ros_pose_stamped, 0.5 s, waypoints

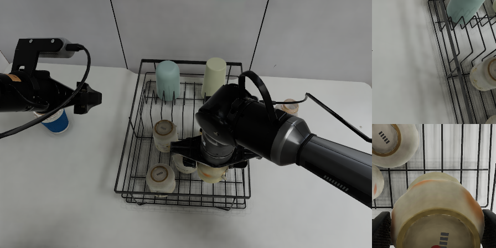R 250 -66 172, 15 0 -99, 1 -100 0, 66. L 337 219 252, 59 -28 -76, -20 -96 20, 99. Camera 2 -28 686, 55 4 -84, 7 -100 0
right_pose: {position: {x: 0.2505, y: -0.0659, z: 0.1718}, orientation: {x: 0.997, y: 0.006, z: 0.075, w: 0.000}}
right_gripper: {position: 0.0660}
left_pose: {position: {x: 0.3370, y: 0.2190, z: 0.2518}, orientation: {x: 0.936, y: -0.061, z: 0.324, w: 0.127}}
left_gripper: {position: 0.0993}

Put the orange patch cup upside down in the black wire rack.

right_pose: {position: {x: 0.2505, y: -0.0659, z: 0.1718}, orientation: {x: 0.997, y: 0.006, z: 0.074, w: 0.001}}
right_gripper: {position: 0.0521}
left_pose: {position: {x: 0.3308, y: 0.2332, z: 0.2529}, orientation: {x: 0.916, y: -0.139, z: 0.373, w: 0.059}}
left_gripper: {position: 0.0994}
